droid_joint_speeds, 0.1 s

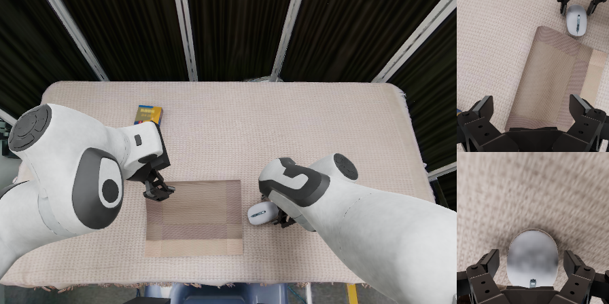R joints 12 14 -6 -147 44 147 -12, 390 -169 21, -14 34 -93, -92 -39 0, 73. L joints 9 -22 -20 -150 -35 135 36, 424 124 244, 13 -31 -94, -92 -39 0, 85. Camera 243 -24 842, 38 0 -93, 5 -100 2

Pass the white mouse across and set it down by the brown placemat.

[0.00, -0.14, -0.07, -0.03, -0.19, -0.11, 0.13, 0.00, 0.00, 0.00, 0.00, 0.00, 0.00, 0.00, 0.00, 0.00]
